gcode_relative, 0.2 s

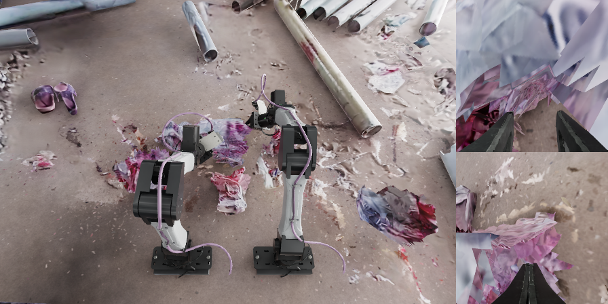R 539 -70 96, 35 64 -68, 29 -76 -58, 0. L 421 111 103, 69 -21 -69, -65 -59 -48, 32. Camera -144 19 915, 55 0 -84, 0 -100 0

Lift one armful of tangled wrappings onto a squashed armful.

T1 G91 G1 X-6.9 Y9.4 Z-0.6 A0.1 B0.2 C0.0 S0.0
T2 G91 G1 X5.3 Y-9.6 Z-0.7 A0.1 B0.0 C0.0 S32.0
